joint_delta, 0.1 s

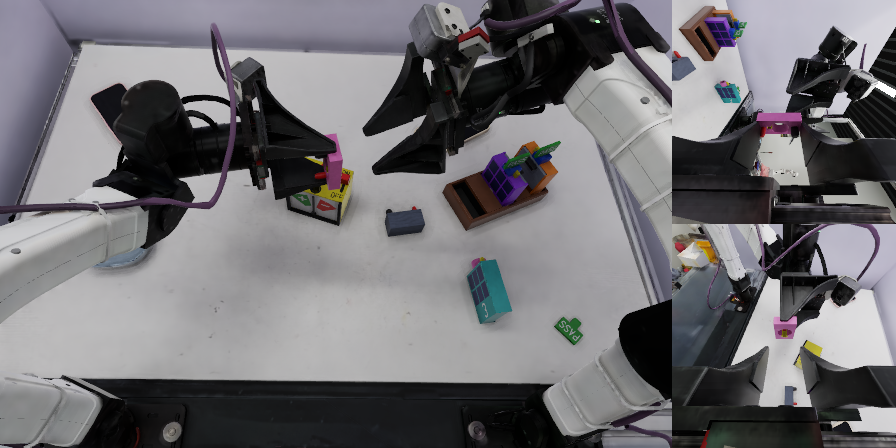R joints 17 101 103 -69 -73 -67, 298 -52 295, -18 95 -26, 98 19 2, 52. L joints -22 90 50 41 56 -91, 294 9 270, 20 -98 -1, 0 -1 100, 62. Camera -2 8 698, 44 -3 -90, 0 -100 3

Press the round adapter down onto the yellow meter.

R527494473591512578501 L500500500500500500459
